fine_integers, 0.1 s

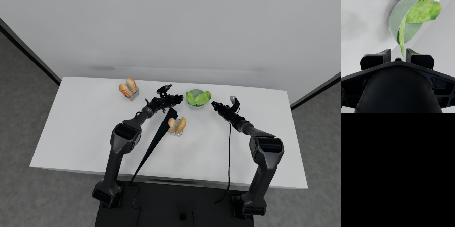R 525 -202 112, 72 43 -54, 14 68 72, 25. L 540 15 115, 52 -57 -64, -12 69 -71, 25. Camera 51 44 1047, 39 2 -92, 7 -100 1
52508,-20217,11170,5594,22184,8792,2488,54019,1544,11516,-4399,24561,-9858,2471

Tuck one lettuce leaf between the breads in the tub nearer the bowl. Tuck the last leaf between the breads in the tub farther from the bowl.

53826,-19901,11337,3960,22008,9396,2358,55509,83,11391,-3623,23944,-9319,2378
